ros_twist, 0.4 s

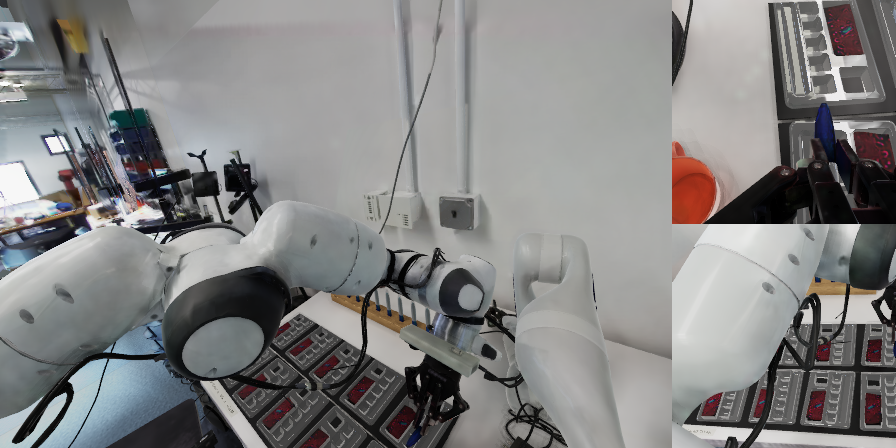R 569 -143 63, -63 -4 -77, -10 99 4, 14. Camera 290 -402 644, 50 80 -34, 81 -57 -16

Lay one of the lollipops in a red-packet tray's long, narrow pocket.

twist: {linear: {x: -0.001, y: -0.001, z: -0.022}, angular: {x: 0.01, y: 0.00, z: 0.00}}
gripper: {position: 0.000}
